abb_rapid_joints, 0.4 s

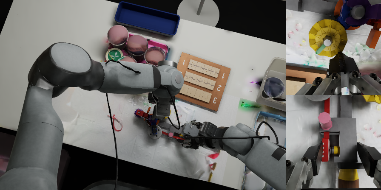R joints -23 49 -65 80 27 -13 -21, 324 -53 19, 6 50 -87, 99 -11 0, 52. L joints -3 -77 91 -67 23 -12 48, 410 48 33, 1 0 -100, -16 99 0, 0. Camera 142 42 1317, 22 6 -97, 26 -97 0
T_ROB_R: MoveAbsJ [-23.0,49.0,-64.7,79.9,26.5,-13.4,-21.3], vmax, fine, tool0;
T_ROB_R: g_MoveTo 52.1;
T_ROB_L: MoveAbsJ [-3.0,-77.3,90.6,-66.9,22.8,-12.2,48.2], vmax, fine, tool0;
T_ROB_L: g_MoveTo 0.0;

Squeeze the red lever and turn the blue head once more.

T_ROB_R: MoveAbsJ [-23.0,49.0,-64.7,80.0,26.5,-13.4,-21.2], vmax, fine, tool0;
T_ROB_R: g_MoveTo 59.7;
T_ROB_L: MoveAbsJ [-4.3,-75.9,90.3,-69.6,22.3,-11.8,49.4], vmax, fine, tool0;
